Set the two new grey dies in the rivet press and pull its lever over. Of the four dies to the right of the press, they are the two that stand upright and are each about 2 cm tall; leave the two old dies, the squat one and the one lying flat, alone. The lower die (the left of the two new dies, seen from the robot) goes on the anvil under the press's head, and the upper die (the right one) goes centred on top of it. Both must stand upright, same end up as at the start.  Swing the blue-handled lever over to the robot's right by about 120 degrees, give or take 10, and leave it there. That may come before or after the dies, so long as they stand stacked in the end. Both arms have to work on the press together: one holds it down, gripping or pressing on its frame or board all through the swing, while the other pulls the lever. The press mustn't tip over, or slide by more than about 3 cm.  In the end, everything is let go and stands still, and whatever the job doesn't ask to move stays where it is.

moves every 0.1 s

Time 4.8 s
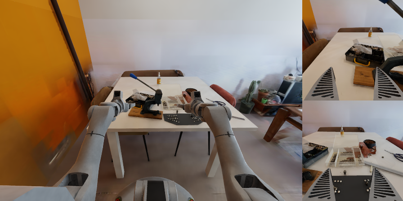C528 R563613446499543590600498502119e553595289 L454613447503542591600498498119e439595290 E500527

B519514500
B519513500
B519513500
B518513500
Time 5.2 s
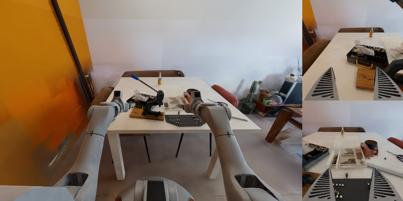C529 R563612441500543590600498500119e552594284 L454612443504542591600498496119e437594286 E500527

B518513500
B514511500
B510508500
B507505500
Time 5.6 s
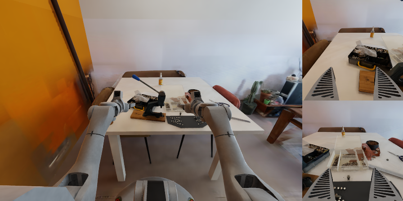C528 R562607441500543590600498501119e551589284 L453607443504542591600498497119e436589286 E500527

B504503500
hold
hold
hold
R493494494502499497460 L503503501500502500460
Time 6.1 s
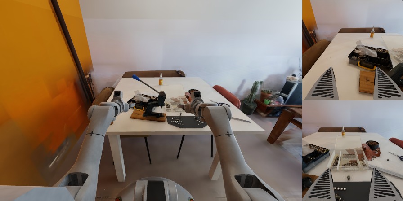C528 R561607441500542591600498501110e551589283 L453608443504542591600498496109e436589286 E500527

R486489488505498494460 L506506502499504500460
R477483479508497490460 L509510503499507501460
R472479473510496487484 L511512504499509501460
R466476473511495486493 L511514505498510501460
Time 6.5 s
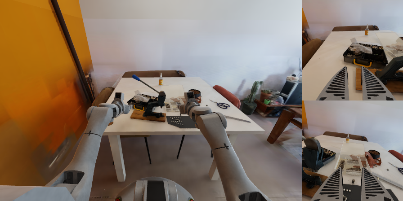C528 R550598433500531595598483506058e551594273 L458612444513544589599499486033e432587288 E500527

R466477475512495486500 L511513506498510501460
R464477481512495486500 L510513506498510501475
R463478486511496486500 L510513506499510501495
R461477494512496486500 L510513506499510501500
